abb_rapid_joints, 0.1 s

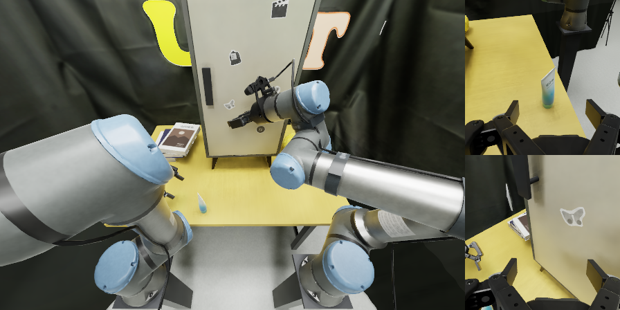R joints -37 -69 -124 -21 84 4, 435 -18 405, 58 58 -57, 70 -71 0, 88. L joints -48 -80 -131 -109 61 157, 288 226 159, -17 -80 -57, -98 21 0, 87. Camera -114 -1 759, 71 0 -71, 0 -100 0
T_ROB_R: MoveAbsJ [-37.3,-69.4,-124.3,-21.0,83.6,3.8], vmax, fine, tool0;
T_ROB_R: g_MoveTo 87.6;
T_ROB_L: MoveAbsJ [-48.4,-79.9,-130.8,-108.5,60.8,156.7], vmax, fine, tool0;
T_ROB_L: g_MoveTo 87.1;

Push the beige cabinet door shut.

Stop;
